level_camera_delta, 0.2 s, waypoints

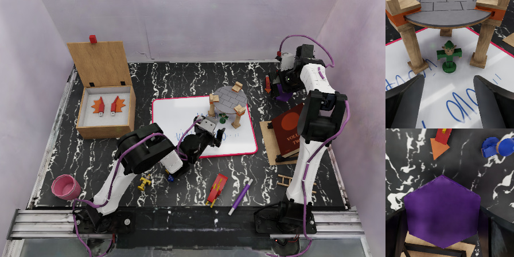R 384 864 691, -16 88 45, 95 0 32, 82. L 97 866 528, 56 1 83, 83 -1 -56, 67. Camera 930, 1 86 51, 100 -1 0

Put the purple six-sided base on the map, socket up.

R499494501502500500459 L500500500500500500501
